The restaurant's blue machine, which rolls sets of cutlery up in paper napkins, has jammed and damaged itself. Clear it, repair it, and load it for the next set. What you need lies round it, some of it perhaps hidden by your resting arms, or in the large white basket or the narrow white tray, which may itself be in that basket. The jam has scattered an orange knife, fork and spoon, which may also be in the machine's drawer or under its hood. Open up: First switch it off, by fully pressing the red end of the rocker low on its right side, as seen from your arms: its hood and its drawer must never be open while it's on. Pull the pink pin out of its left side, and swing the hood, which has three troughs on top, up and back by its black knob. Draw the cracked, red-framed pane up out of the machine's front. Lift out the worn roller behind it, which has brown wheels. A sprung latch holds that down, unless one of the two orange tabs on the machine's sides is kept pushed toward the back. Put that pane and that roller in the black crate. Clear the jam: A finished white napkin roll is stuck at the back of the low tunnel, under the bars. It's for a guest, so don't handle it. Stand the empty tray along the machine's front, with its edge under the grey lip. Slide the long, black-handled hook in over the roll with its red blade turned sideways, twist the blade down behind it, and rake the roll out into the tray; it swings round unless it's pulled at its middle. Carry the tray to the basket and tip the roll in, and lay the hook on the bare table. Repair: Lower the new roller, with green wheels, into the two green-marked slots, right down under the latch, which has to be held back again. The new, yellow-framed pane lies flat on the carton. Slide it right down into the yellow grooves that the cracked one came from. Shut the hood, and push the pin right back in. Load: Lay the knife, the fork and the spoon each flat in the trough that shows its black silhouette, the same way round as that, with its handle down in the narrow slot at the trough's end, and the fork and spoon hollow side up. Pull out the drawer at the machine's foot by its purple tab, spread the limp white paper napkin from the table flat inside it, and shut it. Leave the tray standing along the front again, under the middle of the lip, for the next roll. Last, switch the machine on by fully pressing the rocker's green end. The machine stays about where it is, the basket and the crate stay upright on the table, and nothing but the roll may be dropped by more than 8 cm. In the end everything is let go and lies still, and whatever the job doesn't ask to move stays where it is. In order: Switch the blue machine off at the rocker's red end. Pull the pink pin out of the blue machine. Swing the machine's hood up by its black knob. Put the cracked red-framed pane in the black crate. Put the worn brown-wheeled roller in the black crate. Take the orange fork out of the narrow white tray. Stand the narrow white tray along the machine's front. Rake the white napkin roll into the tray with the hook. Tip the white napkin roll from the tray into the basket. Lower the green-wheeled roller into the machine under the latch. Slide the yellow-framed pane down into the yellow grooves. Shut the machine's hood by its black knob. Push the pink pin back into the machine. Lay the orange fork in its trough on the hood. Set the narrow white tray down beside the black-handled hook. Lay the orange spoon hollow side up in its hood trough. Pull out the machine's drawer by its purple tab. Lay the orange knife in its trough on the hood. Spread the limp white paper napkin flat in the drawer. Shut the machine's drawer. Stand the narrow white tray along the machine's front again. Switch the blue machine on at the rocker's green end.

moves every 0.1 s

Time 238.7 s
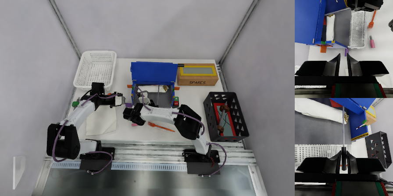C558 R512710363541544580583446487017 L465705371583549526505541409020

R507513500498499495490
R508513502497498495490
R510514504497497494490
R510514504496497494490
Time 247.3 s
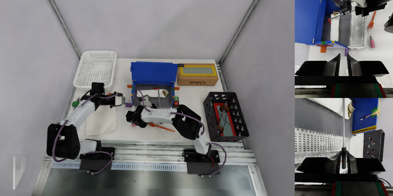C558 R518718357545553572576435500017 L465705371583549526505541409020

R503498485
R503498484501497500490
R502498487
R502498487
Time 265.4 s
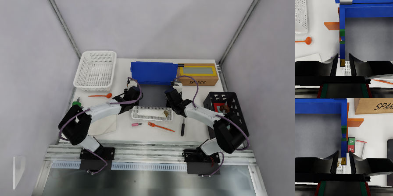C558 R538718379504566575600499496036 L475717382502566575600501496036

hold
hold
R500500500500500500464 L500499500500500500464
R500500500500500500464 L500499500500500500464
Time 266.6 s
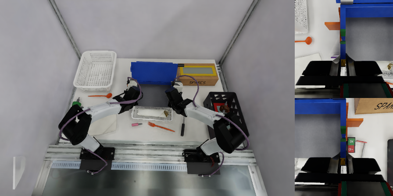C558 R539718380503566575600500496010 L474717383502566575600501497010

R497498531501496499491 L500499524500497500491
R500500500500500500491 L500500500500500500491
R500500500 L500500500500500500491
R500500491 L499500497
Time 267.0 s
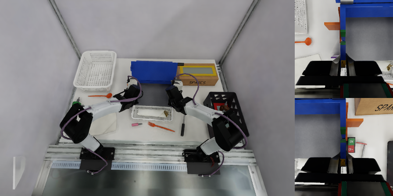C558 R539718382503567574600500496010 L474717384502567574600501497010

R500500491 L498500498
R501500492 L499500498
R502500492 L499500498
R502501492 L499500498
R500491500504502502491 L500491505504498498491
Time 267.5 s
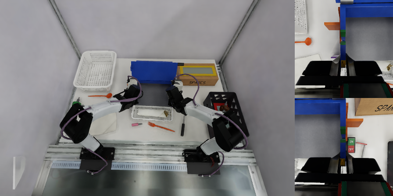C558 R539718382502566575600500497010 L474717384502567574600501497010

R499482508508504503491 L501482514508497496491
R498472517512505505491 L502473522512495494491
R497463526516506507491 L503465530516493492491
R497463530517506507491 L503465533516493492491
R495462534517505507491 L503465536516492492491
R495462539517504507491 L503464540516492492491
R495461545517503507491 L502464544516491492491
R494460551517502507491 L502464548517491492491
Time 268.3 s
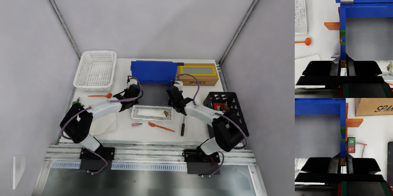C558 R539718383502566575600500497010 L475717384502567574600500497010

R494459556517502506491 L501464551517490492491
R500500500500500500491 L500500500500500500491
R500500500 L500500500
R500499497
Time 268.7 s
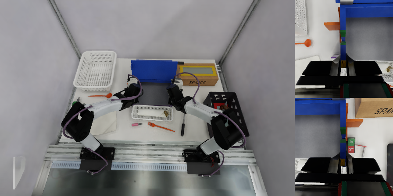C558 R539718385502566575600500497010 L475717386502567574600500497010

R502499498
R500493503504502502491 L500493505503499499491
R500486509507503503491 L501487511506497497491
R499479514510503504491 L502480516509496496491
R498472519513504505491 L503474521512495494491
R496466524515505506491 L503468526515494493491
R495460528518505508491 L503463530517493492491
R495460530518505508491 L503463531517493492491
R495460531518505508491 L503463532517493492491
R495460533518505508491 L503463533517493492491
R495460535518504507491 L503463535517493492491
R495459537518504507491 L503463536517493492491
R495459538518504507491 L503462537517492492491
R494459540518504507491 L503462538517492492491
R494459542518503507491 L503462540517492492491
R494459542518503507491 L503462539517492492491
R494458542518503507491 L503462539517492492491
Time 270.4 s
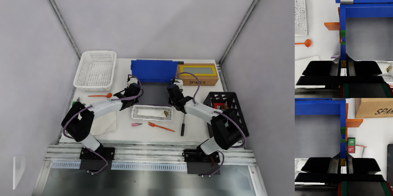C558 R539718385502566575600500498010 L475717386502567574600500497010

R494459541518504507491 L502462539517492492491
R494459541518504507491 L502462538517492492491
R494459540518504507491 L502462538517492492491
R494459540518504507491 L502462538517492492491
R494459540519504507491 L502462538517492492491
R494458540519504507491 L502462538517492492491
R494458542519504507491 L502462540517492492491
R494458545519503507491 L502462541517492492491
R494458547519503507491 L502462543517491492491
R494458548519503507491 L502462544517491492491
R493457548519503507491 L501462544517491492491
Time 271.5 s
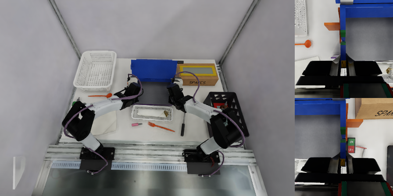C558 R539718387501566575600500498010 L475717387501567574600500498010

R493457548519503507491 L501462543517491492491
R493457547519503507491 L501462543517491492491
R493457548519503507491 L501462543517491492491
R493457548519502507491 L501462543517491492491
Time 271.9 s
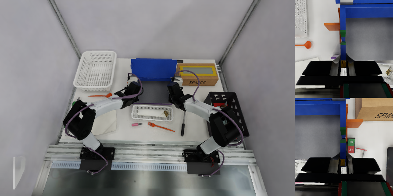C558 R539718389501566575600500499010 L475717389501567574600500499010

R493457548519502507491 L501462543516491492491
R493457548519502507491 L500462543516491492491
R493457548519502507491 L500462542516491492491
R500500500500500500491 L500500500500500500491
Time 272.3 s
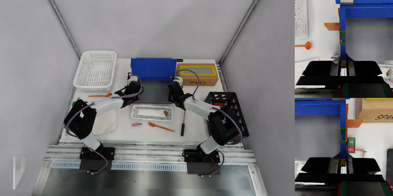C558 R539718390500566575600500499010 L475717390501567574600500499010

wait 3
R498490510505501502491 L500490510504498498491
R496480519509502504491 L502481518508497496491
R495472526513503505491 L502473524512496494491
R494463533516504507491 L503465530515495492491
R493456538519504508491 L503459535517494491491
R492450543521505509491 L503454539520494490491
R492450545521505509491 L503454540520493490491
R492450546521504508491 L503454541520493490491
R492449548521504508491 L503454542520493490491
R492449550521504508491 L503454543519493490491
R492449551522503508491 L503454543519492490491
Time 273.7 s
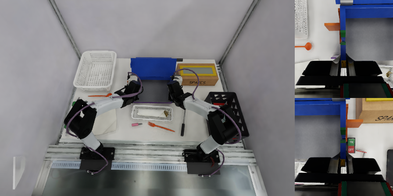C558 R539718391500566575600500499010 L475717391501566575600500499010

R492449551522503508491 L503454543519492490491
R492449551522503508491 L503454543519492490491
R492448552522503508491 L502454544519492490491
R492448550522503508491 L503454543519492490491
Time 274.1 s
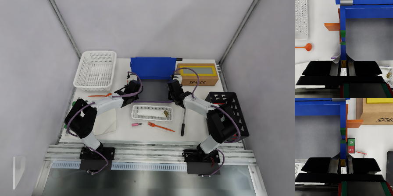C558 R539718393500566575600500500010 L474717392500566575600500500010

R492448550522503508491 L503454543518492490491
R500500500500500500491 L500500500500500500491
R500500500
R500499499 L500499500
hold
R499490510505501502505 L500490509504498498505
R497481519509502503500 L501482517508497496500
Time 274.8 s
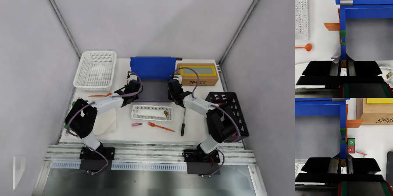C558 R539718393500566575600500500010 L474717392500566575600500500010

R496473527512503505500 L501475523511496495500
R495465534516504506500 L502467530514495493500
R495459540518504507500 L502462534517494492500
R494452545521505508500 L502456539519494491500
R494452546521505508500 L502457539519493491500
R494453548520504508500 L502457540519493491500
R494452549521504508500 L502457541519493491500
R494452550521504508500 L501457541519493491500
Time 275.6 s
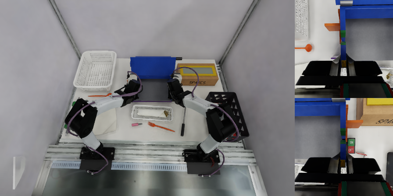C558 R539717394500566575600500501010 L474717393501565576600499500010

R494452550521504507500 L501457541518492491500
R494452550521504507500 L501457541518492491500
R494452550521503507500 L501457541518492491500
R494452550521503508500 L501457541518492491500
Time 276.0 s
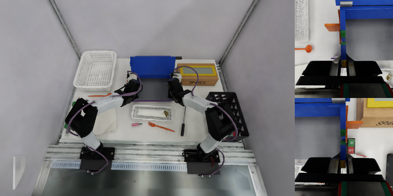C558 R538717396499566575600500501010 L474717394501565576600499500010

R494452550521503508500 L501457541517492491500
R494452551521503507500 L501457541517492491500
R493452551521503507500 L501457542517491491500
R493452550521503507500 L500457541517491491500
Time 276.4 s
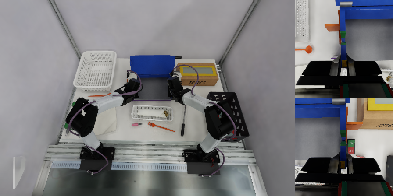C558 R538717398499566575600500502010 L474717395500565576600499501010

R493452549521503507500 L500457541517491492500
R493452549521503507500 L500457540517491492500
R494452549521502507500 L500457540517491491500
R493452549521502507500 L500457540517491491500
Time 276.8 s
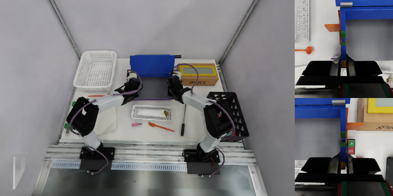C558 R538717400498566575600500502010 L474717397500564576600499501010

R494452547521502507500 L500457539517491491500
R494452546521503507500 L500457539517491491500
R494452545521503507500 L500457538517492491500
R494452544521503507500 L500457537517492491500
R494461536517502506500 L500465531514493493500
R495470529514501505500 L500473525511494495500
R495469529514501505500 L500473525511494495500
R495476523511501504500 L500478520508494496500
R496481518509500503500 L499483516506495497500
R496485514507500503500 L499486512505495497500
R496485514507500503500 L499487512504495497500
R497488511505500502500 L499489510503496498500
R497491509504499502500 L499491508502496499500
R497493506503499501500 L498493506501496499500
R498495504 L498495504501496499500
R498497502502499501500 L498497502500497500500
R498499500501499500500 L498499500499497500500
R498500499500498500500 L498500499498497500500
R498500499 L498500499498497500500
L498500500499497500500
L498500500499497500500
L498500499498497500500
R498500499 L498500499498497500500
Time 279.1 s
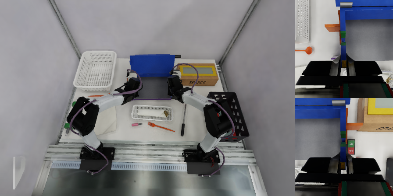C558 R538717400498566575600500503010 L474717397499565576600499502010

L498500499499497500500
L498500500
L498500500
L498500500
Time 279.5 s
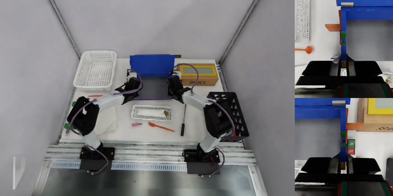C558 R538717400498566575600500503010 L474717397498565576600499503010

hold
hold
R500500499500499500525 L498500500500499501524
R500500499500499500525 L498500500500499501524
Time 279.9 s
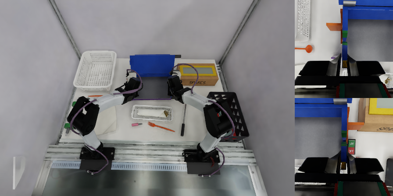C558 R538718400497566575600499505024 L473718396496566575600499506024

R500499500500501501520 L500499501500501501519
R500495503501502501500 L504496504502503500500
R500494504502503501500 L505495505502503499500
R500494504502503501500 L505495505502503499500
R500494504502503501500 L506495505502503499500
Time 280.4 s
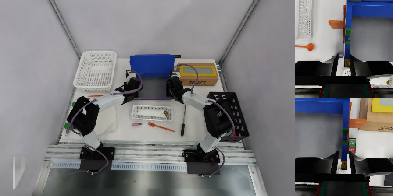C558 R538719399496567574600499507034 L472718396495567574600500507034

R502486495502503501500 L505488495502503499500
R502479485502503501500 L505481485502503499500
R504471475501502501500 L505475473501503499500
R505469467 L504470464500504500500
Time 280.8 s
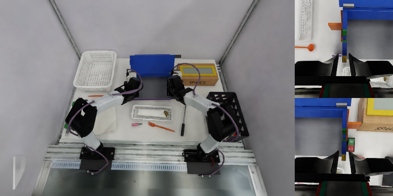C558 R538711397495564576600501506034 L474713394498565576600499504034

R517481462499500499494 L504479463498508502500
R530497459496499498494 L502494466496511504500
R537507460495498496500 L501507470494513506500
R540509464495496496494 L502515471492516507500
